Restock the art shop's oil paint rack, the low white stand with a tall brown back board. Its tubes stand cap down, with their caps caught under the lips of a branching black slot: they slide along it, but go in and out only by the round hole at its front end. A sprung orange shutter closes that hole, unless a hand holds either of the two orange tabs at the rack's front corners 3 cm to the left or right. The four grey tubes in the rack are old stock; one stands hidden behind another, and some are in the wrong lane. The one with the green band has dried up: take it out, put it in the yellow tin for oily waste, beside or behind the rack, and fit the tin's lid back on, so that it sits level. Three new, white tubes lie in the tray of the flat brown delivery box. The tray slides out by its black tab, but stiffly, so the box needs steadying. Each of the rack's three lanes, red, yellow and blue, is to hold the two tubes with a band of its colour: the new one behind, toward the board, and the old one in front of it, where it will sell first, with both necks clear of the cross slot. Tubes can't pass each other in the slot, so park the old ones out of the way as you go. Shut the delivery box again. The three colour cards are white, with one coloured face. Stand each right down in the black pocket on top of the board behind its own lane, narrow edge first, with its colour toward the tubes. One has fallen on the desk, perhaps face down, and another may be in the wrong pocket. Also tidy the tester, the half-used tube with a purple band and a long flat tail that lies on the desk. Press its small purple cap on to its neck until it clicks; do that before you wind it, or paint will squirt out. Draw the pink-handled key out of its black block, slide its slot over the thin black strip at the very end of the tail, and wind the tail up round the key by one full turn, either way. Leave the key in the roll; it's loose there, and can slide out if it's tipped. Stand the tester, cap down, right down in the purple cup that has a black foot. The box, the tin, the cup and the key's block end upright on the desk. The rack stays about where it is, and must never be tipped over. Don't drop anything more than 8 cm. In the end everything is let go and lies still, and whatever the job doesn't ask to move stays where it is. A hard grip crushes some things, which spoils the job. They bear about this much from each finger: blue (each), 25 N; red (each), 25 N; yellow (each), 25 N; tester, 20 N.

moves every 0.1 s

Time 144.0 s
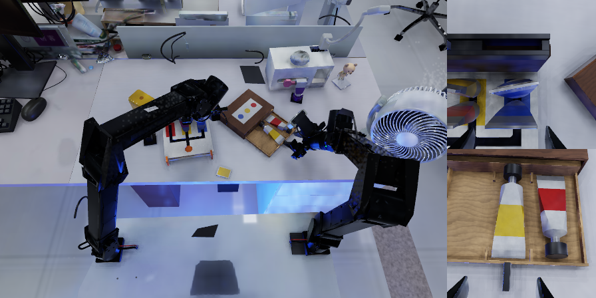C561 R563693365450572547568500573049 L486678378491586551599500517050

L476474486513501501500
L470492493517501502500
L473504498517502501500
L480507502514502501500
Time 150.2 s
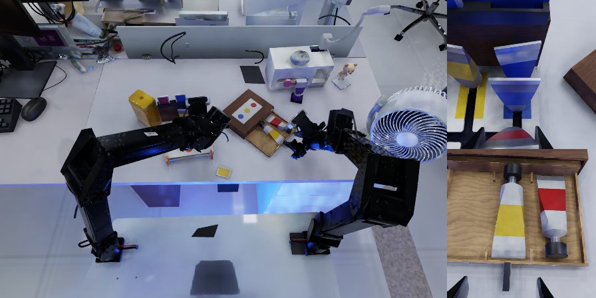C561 R563693365450572547568500573049 L487683372489570570598499517035

L505499502
L504499502
L501499502
L500499502
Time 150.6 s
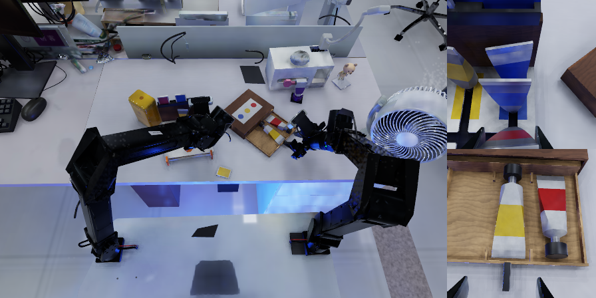C561 R563693365450572547568500573049 L488683373487570570598500518035

hold
hold
hold
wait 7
L501499500500500500516
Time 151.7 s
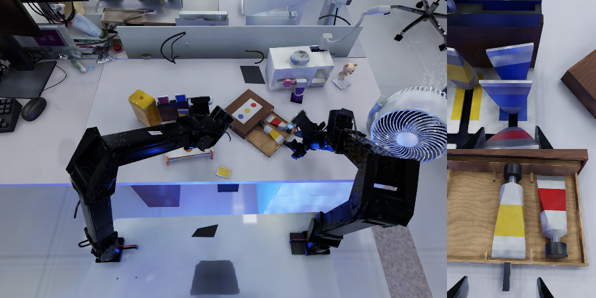C561 R563693365450572547568500573049 L488683373487570570598500518037

L501499500500500500516
L500500499500501500511
L498503497
L498503498
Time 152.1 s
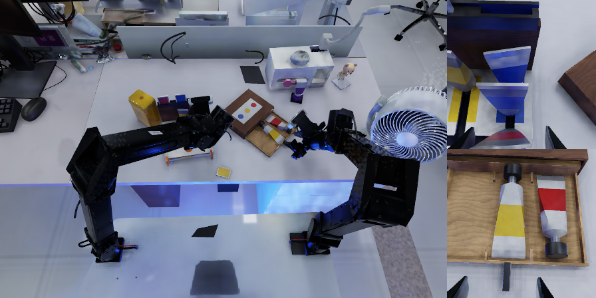C561 R563693365450572547568500573049 L489683373488569571598499518050

L499500499
L499500498
L500491488
L501481479
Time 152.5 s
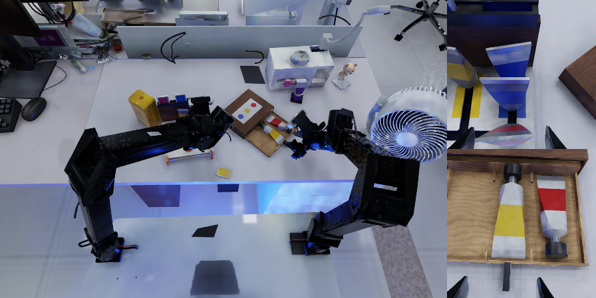C561 R563693365450572547568500573049 L489681371488570570599500517050

L493469488498502500500
L481464503496504501500
L473476516495506501500
L472492521494508501500
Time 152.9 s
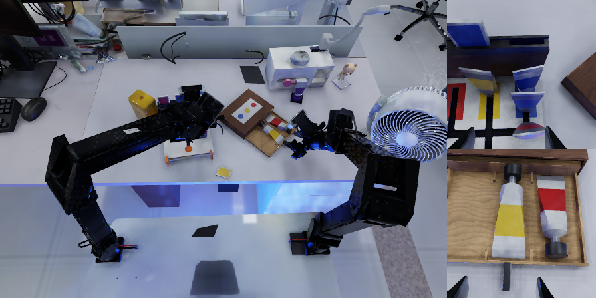C561 R563693365450572547568500573049 L482670372492573568599500512050

L477501520494508501500
L481511519495508500500
L484517518496508500500
L487519516496508500500
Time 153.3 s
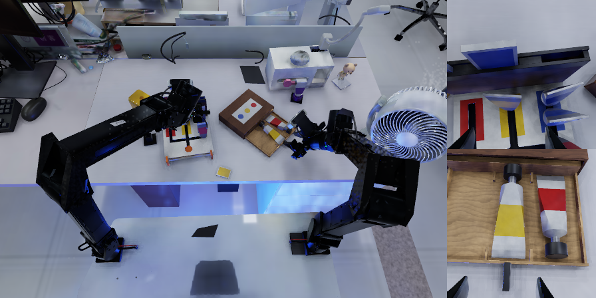C561 R563693365450572547568500573049 L473674379497577563600501504050

L493513512498505499500
L499513510499504499500
L502514510
L502514510
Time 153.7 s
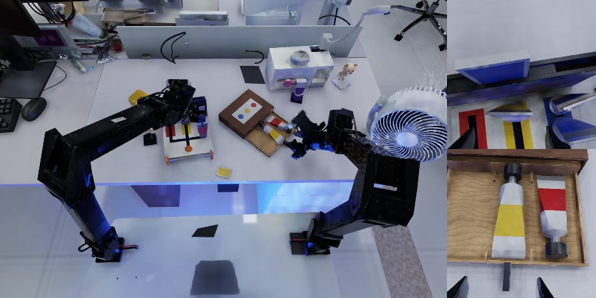C561 R563693365450572547568500573049 L471679382499578562600501501050

L501510508
L502507507
L502507506
L502508506
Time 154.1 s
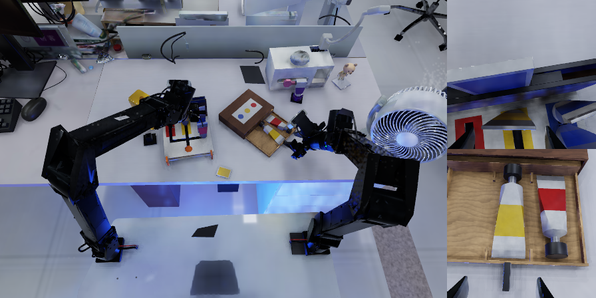C561 R563693365450572547568500573049 L471681384499578562600501500050

L502508507
L502508507
L502507506
L502503504
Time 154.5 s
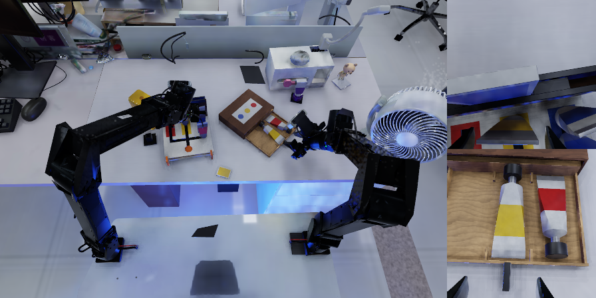C561 R563693365450572547568500573049 L471684385499578562600501500050

L502501503
L502501503
L502501503
L502501502
